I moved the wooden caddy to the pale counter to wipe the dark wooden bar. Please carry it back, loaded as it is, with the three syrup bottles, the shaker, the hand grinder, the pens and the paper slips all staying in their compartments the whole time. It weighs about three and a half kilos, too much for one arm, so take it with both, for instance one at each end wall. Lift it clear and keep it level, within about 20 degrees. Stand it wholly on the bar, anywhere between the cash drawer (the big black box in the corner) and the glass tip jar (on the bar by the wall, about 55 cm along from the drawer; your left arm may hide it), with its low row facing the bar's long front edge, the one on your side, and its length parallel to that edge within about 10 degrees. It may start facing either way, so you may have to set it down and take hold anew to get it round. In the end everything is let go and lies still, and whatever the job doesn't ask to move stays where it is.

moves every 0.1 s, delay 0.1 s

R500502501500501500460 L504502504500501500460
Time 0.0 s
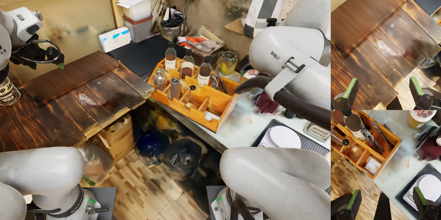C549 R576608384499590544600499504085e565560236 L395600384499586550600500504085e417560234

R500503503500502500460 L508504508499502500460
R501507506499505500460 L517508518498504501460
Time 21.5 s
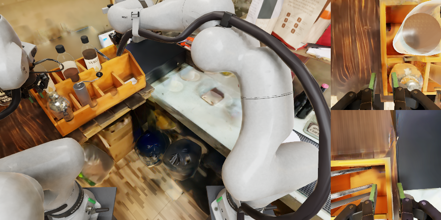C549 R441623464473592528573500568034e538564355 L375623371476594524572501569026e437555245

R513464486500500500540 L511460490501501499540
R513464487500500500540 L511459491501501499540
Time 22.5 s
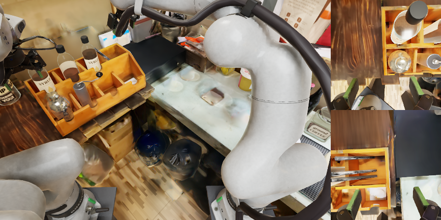C549 R447605458473592528573500569085e542556348 L380604366476594524573501569085e439561239

hold
hold
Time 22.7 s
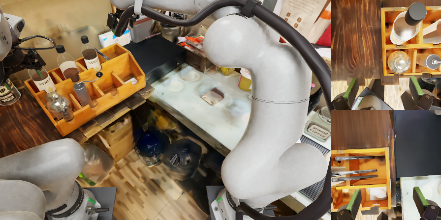C549 R447605458473592528573500569085e542556348 L380603366476594524573501569085e439561239

hold
hold
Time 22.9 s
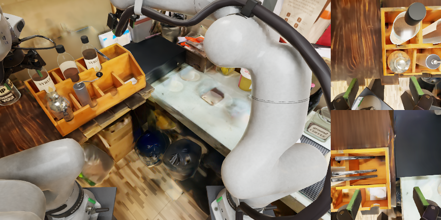C549 R447605458474592528573500569085e542556348 L380603366476594524573501568085e439561239

hold
hold
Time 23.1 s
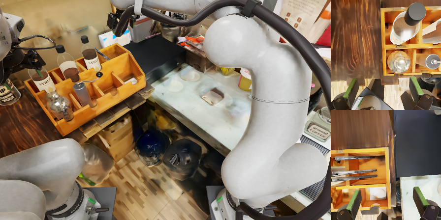C549 R447605458474592528573500569085e542556348 L380603366476594525573501568085e439561239

hold
hold
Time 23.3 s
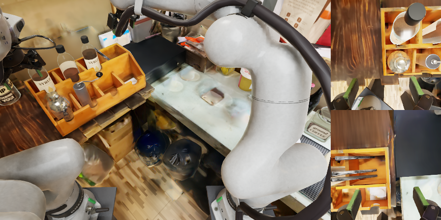C549 R447605458474592528573500569085e542556348 L380603366476594525573501568085e439561239

hold
hold
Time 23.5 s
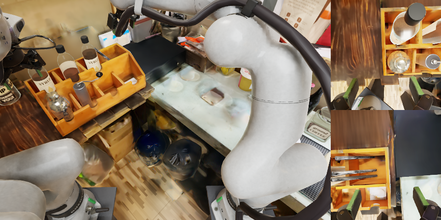C549 R447605458474592528573500569085e542556348 L380603366476594525573501568085e439561239

hold
hold
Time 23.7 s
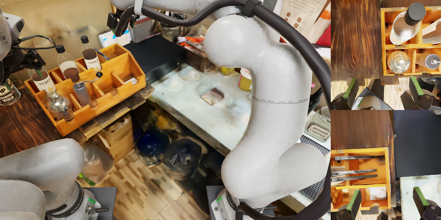C549 R447605458474592528573500569085e542556348 L380603366476594525573501568085e439561239

hold
hold
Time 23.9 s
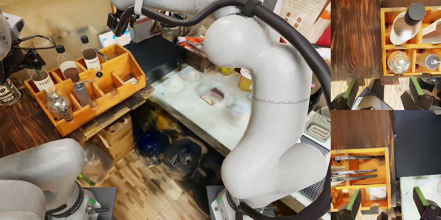C549 R447605458474592528573500569085e542556348 L380603366476594525573501568085e439561239

done
